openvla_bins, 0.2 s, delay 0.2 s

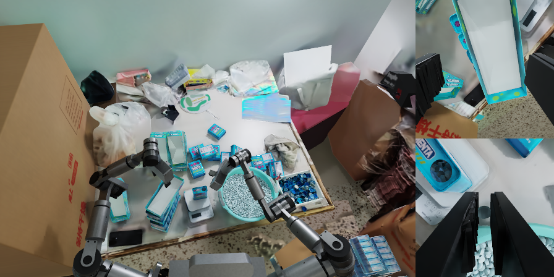R 35 231 1338, -26 45 86, 43 -74 52, 10. L -212 184 1156, -2 57 82, 73 57 -38, 72. Camera 1398, 1 -57 -82

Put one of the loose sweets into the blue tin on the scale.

98 142 127 129 124 125 11 128 128 128 128 128 128 255
